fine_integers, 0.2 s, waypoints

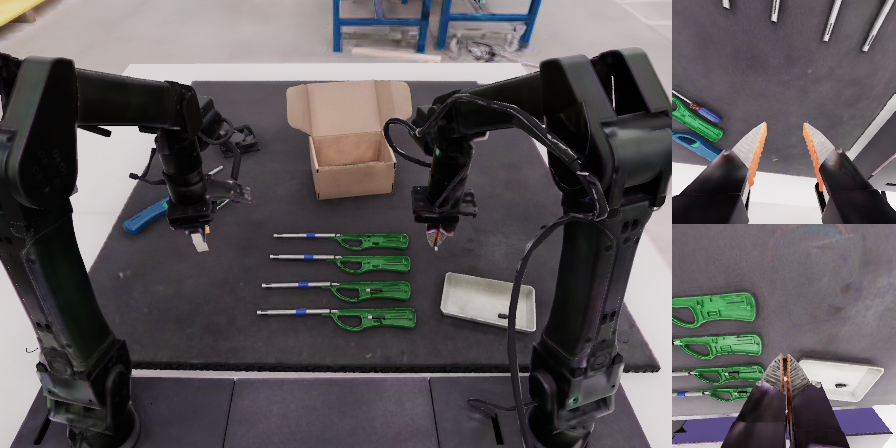R 323 -185 76, -1 0 -100, -10 -99 1, 5. L 311 223 98, -1 0 -100, -98 -17 1, 40. Camera -220 -7 623, 73 0 -69, 0 -100 -1
32281,-18464,7558,31322,-1580,-140,498,31115,22336,9823,24005,-20170,-170,3995

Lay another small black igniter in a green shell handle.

33967,-15328,7897,30380,-7999,-234,0,31090,22254,9791,23908,-20277,-155,4012
